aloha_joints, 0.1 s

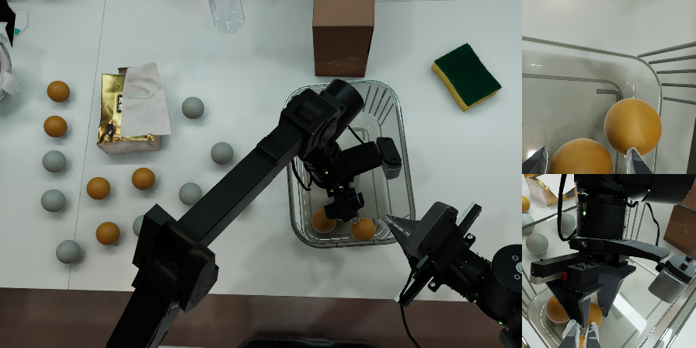R joints 22 60 20 15 -25 -13, 268 -113 135, 60 71 -37, 77 -64 2, 6. L joints -38 142 126 -76 32 38, 313 -63 35, -39 -40 -83, -86 -16 48, 45. Camera 150 9 845, 25 9 -96, 3 -100 -8
[-0.669, 2.480, 2.207, -1.327, 0.557, 0.656, 0.53, 0.380, 1.041, 0.344, 0.255, -0.434, -0.230, 0.07]

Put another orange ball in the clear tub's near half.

[-0.669, 2.477, 2.219, -1.323, 0.563, 0.659, 0.54, 0.377, 1.049, 0.329, 0.205, -0.424, -0.236, 0.07]
